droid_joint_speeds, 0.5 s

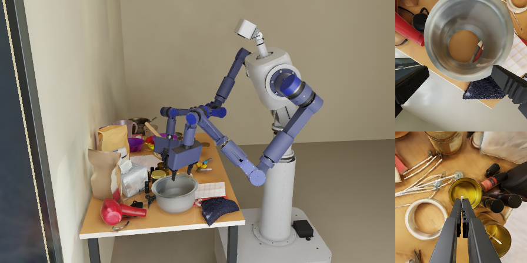R joints -36 108 68 -65 7 83 -32, 542 36 76, 16 29 -94, 86 -51 0, 2. L joints 28 80 -68 -99 -35 116 19, 479 359 185, 15 -21 -97, -80 -60 0, 81. Camera 560 1774 902, -10 -93 -34, -99 11 0

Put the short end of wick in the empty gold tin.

[0.07, 0.04, 0.06, 0.31, -0.01, -0.24, -0.05, 1.00, 0.00, 0.00, 0.00, 0.00, 0.00, 0.00, 0.00, 0.01]
